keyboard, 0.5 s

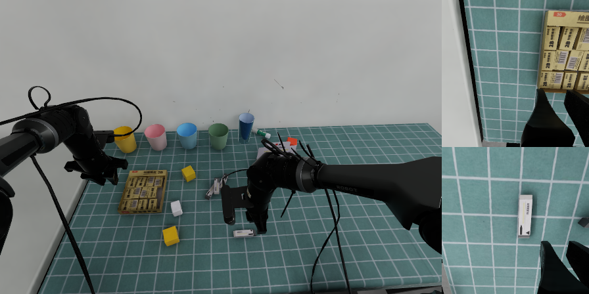R 91 546 230, -1 100 1, -9 -1 100, 24. L -312 481 302, -1 100 0, 100 1 7, 28. Camera 603, 1 75 66, 100 -1 0

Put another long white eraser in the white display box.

R> a7 f2 s19 x1 L> x1
